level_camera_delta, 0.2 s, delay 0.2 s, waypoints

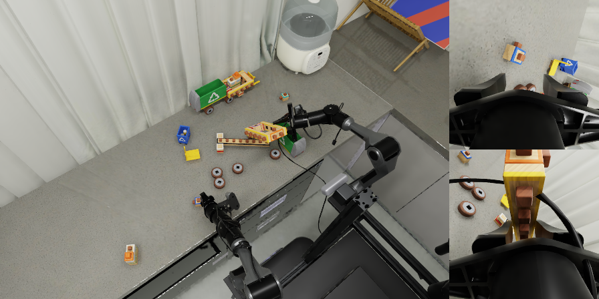R 219 1075 772, -97 26 -1, -22 -79 58, 31. L -71 1205 484, -35 67 65, -42 -73 53, 55. Camera 1302, 0 85 52, 100 0 0

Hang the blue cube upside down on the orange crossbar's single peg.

R500499500500499500469 L505509495460513508499
